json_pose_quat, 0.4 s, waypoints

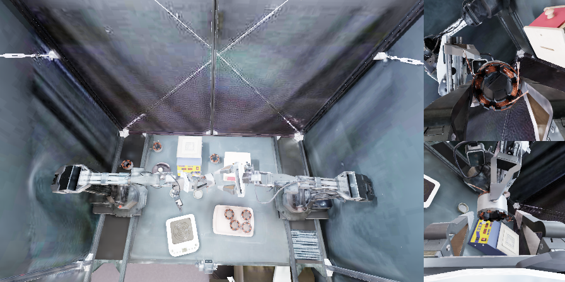R 36 -32 326, 9 92 -37, 73 19 65, 64. L 38 16 306, 8 -92 -38, 53 36 -77, 58. Camera -178 5 1151, 44 0 -90, 2 -100 1
{"right": {"position": [0.036, -0.032, 0.326], "rotation": [0.190, -0.355, -0.749, -0.527], "gripper": 0.064}, "left": {"position": [0.038, 0.016, 0.306], "rotation": [0.183, 0.207, 0.803, -0.528], "gripper": 0.058}}

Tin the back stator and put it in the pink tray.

{"right": {"position": [0.016, -0.142, 0.375], "rotation": [0.185, -0.338, -0.765, -0.516], "gripper": 0.065}, "left": {"position": [-0.012, 0.010, 0.262], "rotation": [0.048, 0.061, 0.886, -0.457], "gripper": 0.044}}
